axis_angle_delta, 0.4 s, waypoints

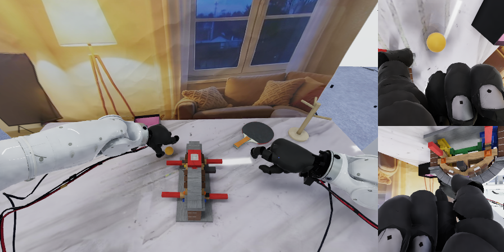R 444 -212 194, 9 62 -78, -84 -38 -39, 20, tips -53 -115 189, -42 -143 198, -50 -116 104, -25 -109 113, -14 -106 107. L 589 96 92, 2 -15 -99, 84 -54 10, 45, tips -29 110 211, -15 158 214, -23 116 122, -2 109 119, 11 106 112. Camera 164 -9 619, 72 1 -69, 0 -100 -2

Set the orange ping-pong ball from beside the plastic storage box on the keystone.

right position: 0.0 0.1 0.0; gripper: 2.2; thumb: 0.0 0.0 0.0; index: 0.0 0.1 0.0; middle: 0.0 0.0 0.0; little: 0.0 0.0 0.0
left position: 2.5 -0.8 -1.1; rotation: 0.82 -0.37 -0.43 22.6; gripper: 5.5; thumb: -0.2 -0.2 0.1; index: -0.2 0.4 0.1; little: 0.0 0.0 0.0
